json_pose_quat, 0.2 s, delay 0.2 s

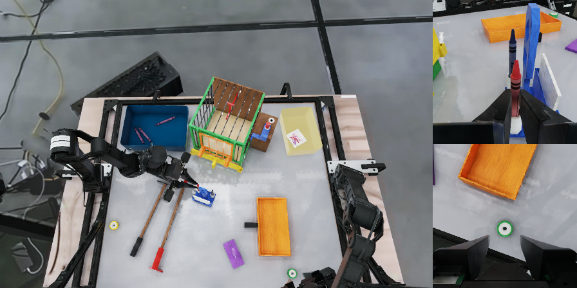R -329 -250 52, 32 11 -94, 34 -94 0, 47. L -22 86 66, -34 -88 -34, -93 36 0, 6. Camera -277 -1 1026, 40 1 -92, -1 -100 -1
{"right": {"position": [-0.329, -0.250, 0.052], "rotation": [0.029, -0.970, -0.173, -0.170], "gripper": 0.047}, "left": {"position": [-0.022, 0.086, 0.066], "rotation": [0.476, 0.460, -0.675, 0.325], "gripper": 0.006}}

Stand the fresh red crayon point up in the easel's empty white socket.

{"right": {"position": [-0.324, -0.248, 0.038], "rotation": [0.029, -0.970, -0.171, -0.172]}, "left": {"position": [-0.022, 0.089, 0.064], "rotation": [0.475, 0.461, -0.676, 0.324], "gripper": 0.021}}
